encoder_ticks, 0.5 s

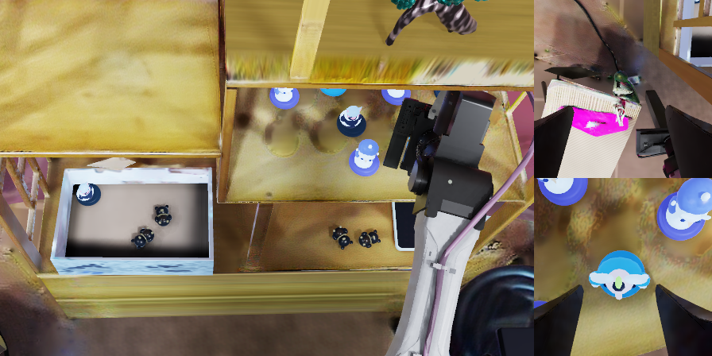R joints -16 82 98 -58 0 0, 345 -332 321, 70 -21 -68, -28 -96 0, 69. L joints 35 99 124 -93 17 33, 280 391 308, 45 -4 -89, -3 -100 3, 87. Camera -110 -6 1166, 43 -10 -90, -3 -100 9
1863,2983,3160,1386,2050,2047,69,2450,3177,3459,986,2241,2427,87

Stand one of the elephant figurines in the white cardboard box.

1867,3016,3207,1391,2064,2058,70,2450,3177,3459,986,2241,2427,87
